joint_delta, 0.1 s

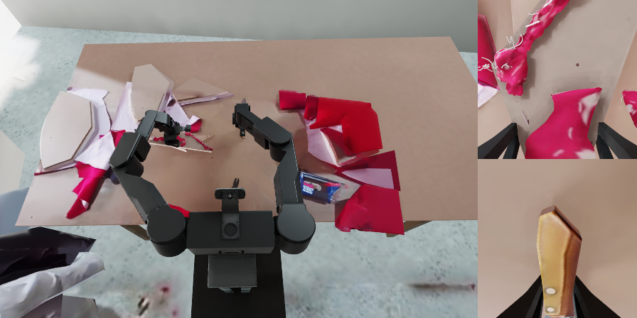R joints -79 0 97 -38 81 38 -68, 626 -48 19, 9 -1 -100, 1 100 0, 27. L joints 75 -37 -78 48 55 -76 -55, 538 290 39, 1 -16 -99, -100 -4 0, 68. Camera -193 -36 1201, 47 1 -88, -1 -100 -2

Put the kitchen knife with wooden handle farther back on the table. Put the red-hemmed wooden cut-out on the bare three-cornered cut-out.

R504495498505498502504473 L497508494495492500518460
